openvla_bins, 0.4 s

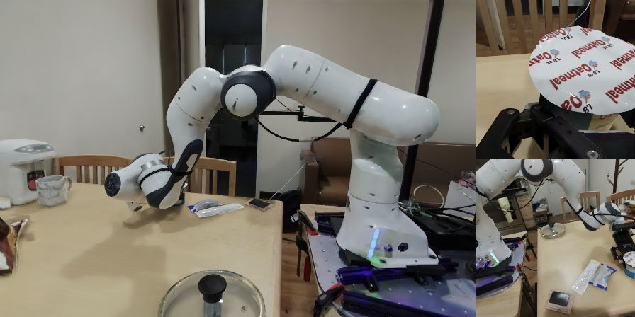R -264 155 1009, 28 24 93, 95 9 -31, 72. Camera 420, 2 -97 -23

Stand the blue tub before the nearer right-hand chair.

128 128 128 128 128 128 91
